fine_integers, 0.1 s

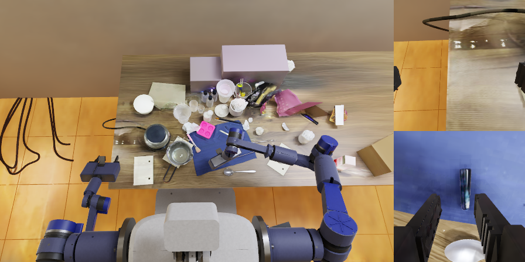R 364 -139 39, 8 5 -99, 46 -89 -1, 24. L 371 418 111, 77 -1 -64, -2 -100 -1, 82. Camera 57 -12 1310, 35 0 -94, -2 -100 0
36402,-13930,3935,-30180,-7305,-1477,2358,37093,41804,11105,28471,-302,13273,8200

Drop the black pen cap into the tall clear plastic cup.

36479,-13969,3810,-30183,-7290,-1476,2166,36994,41705,10907,28474,-314,13275,8200
